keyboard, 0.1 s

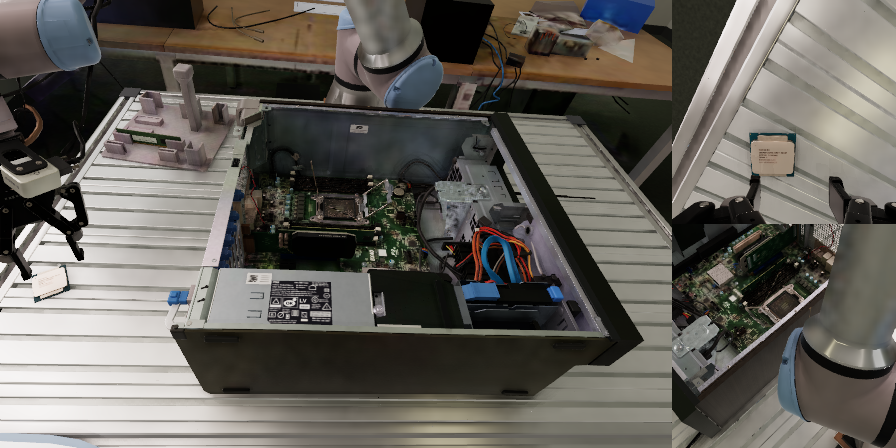R -363 457 325, 22 91 -34, 85 0 53, 60. Camera 504, 6 73 68, 100 -8 0

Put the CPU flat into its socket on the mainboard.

> a3 f1 s1
